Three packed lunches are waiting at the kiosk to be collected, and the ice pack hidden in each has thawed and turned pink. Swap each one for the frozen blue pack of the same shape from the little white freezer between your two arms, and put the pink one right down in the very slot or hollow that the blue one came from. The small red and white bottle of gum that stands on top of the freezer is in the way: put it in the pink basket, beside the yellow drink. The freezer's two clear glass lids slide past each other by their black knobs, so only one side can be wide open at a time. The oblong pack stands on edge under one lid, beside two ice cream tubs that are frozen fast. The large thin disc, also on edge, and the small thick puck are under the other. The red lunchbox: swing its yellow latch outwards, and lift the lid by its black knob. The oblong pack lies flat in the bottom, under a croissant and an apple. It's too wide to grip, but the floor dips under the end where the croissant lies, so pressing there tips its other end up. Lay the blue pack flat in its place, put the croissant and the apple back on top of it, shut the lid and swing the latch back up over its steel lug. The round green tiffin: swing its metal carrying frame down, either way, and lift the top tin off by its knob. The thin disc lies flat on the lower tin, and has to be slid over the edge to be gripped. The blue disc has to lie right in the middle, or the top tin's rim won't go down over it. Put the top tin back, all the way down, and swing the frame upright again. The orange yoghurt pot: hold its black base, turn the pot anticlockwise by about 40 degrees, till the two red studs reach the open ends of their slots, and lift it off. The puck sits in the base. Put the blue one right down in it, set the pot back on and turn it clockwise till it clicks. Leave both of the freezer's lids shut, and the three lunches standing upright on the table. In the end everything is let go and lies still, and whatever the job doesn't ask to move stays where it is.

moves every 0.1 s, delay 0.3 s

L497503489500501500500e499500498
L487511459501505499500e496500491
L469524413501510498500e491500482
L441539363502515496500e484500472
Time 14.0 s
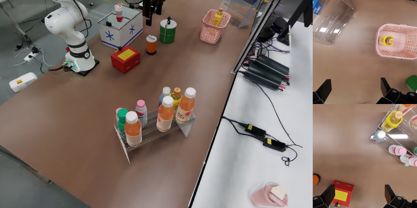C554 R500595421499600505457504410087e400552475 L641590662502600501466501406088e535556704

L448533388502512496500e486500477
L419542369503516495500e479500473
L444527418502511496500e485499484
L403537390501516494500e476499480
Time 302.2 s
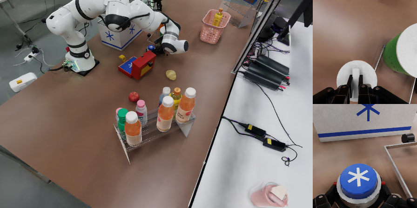C554 R496718538433554552562501579078e455606468 L516676599525597500502499400013e504550701

R499502500 L479479470
R499502500 L477476465
R499502500 L481481472
R499502500 L482479470
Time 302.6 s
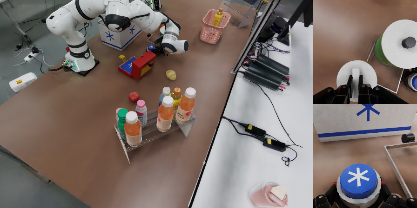C554 R496718538433554552562501579078e455606468 L511669593525597499502498400013e503550700

R499502500 L482478468
R499502500 L481474463
R499502500 L484478470
R499502500 L484481466
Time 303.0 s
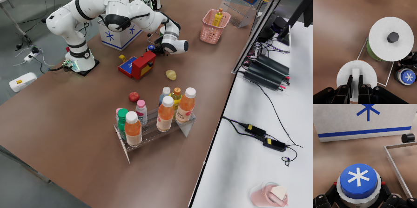C554 R496718538433554552562501579078e455606468 L506664583525597499502499400013e500552694

R499502500 L484483463
R499502500 L483482458
R499502500 L485492454
R499502500 L487503451
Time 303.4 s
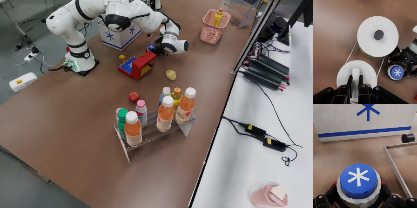C554 R496718538433554552562501579078e455606468 L503658574525597499503499400013e498555688

R499502500 L490514451
R499502500 L493522452
R499502500 L496525453
R499502500 L497526454
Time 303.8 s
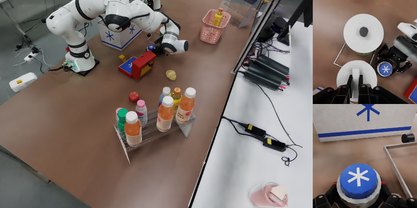C554 R496718538433554552562501579078e455606468 L500658562525597499502498400013e495560678

R499502500 L496516466
R499502500 L496514467502500501490
R499502500 L495512469
R499502500 L495511470
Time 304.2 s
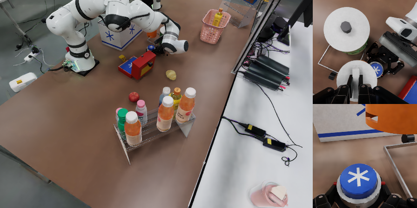C554 R496718538433554552562501579078e455606468 L500666551525597500503499400013e493568667

R499502500 L495511472
R499502500 L495508478
R499502500 L495507484
R499502500 L494506489
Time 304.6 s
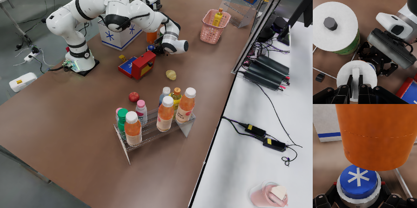C554 R496718538433554552562501579078e455606468 L500672543525597500503499400013e492576659

R499502500 L494505492
R499502500 L494503494
R499502500 L495503496
R499502500 L495503497
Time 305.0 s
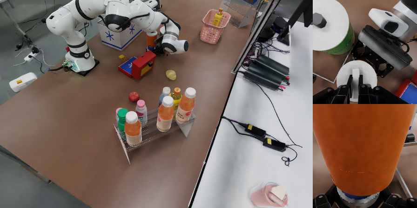C554 R496718538433554552562501579078e455606468 L500676539525597500503499400013e492581655

R499502500 L495504497
R499502500 L495503497
R499502500 L495501496
R499502500 L495498496
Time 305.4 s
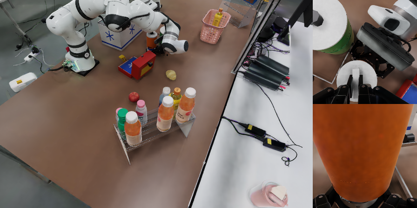C554 R496718538433554552562501579078e455606468 L500679538526597501503500400013e492583654

R499502500 L495497495
R499502500 L494496495
R499502500 L494495495
R499502500 L495496496
